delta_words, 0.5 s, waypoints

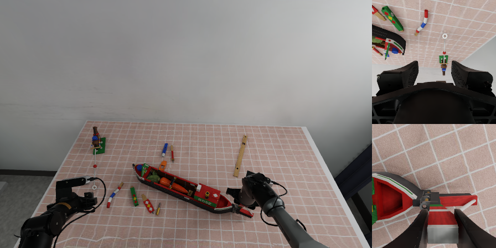R 221 767 326, 7 98 16, 92 0 -38, 24. L -369 675 307, -10 74 66, -99 0 -15, 58. Camera 890, 0 71 70, 100 0 0

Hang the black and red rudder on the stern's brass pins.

R up 1 close 24 L left 1 up 3 away 1 tipaway 1 tipleft 1 open 1
